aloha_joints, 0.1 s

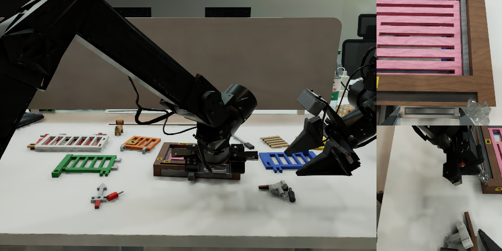R joints -4 95 60 -51 -55 -88, 300 -183 95, 7 82 -57, 100 -9 -1, 90. L joints -50 123 87 -21 -28 -36, 391 -44 29, 64 -8 -76, -11 -99 1, 50. Camera -228 17 343, 95 0 -32, 0 -100 0
[-0.877, 2.155, 1.520, -0.364, -0.481, -0.624, 0.56, -0.062, 1.657, 1.048, -0.893, -0.961, -1.527, 1.00]

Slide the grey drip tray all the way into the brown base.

[-0.906, 2.144, 1.512, -0.418, -0.522, -0.707, 0.09, -0.062, 1.657, 1.048, -0.893, -0.961, -1.527, 1.00]
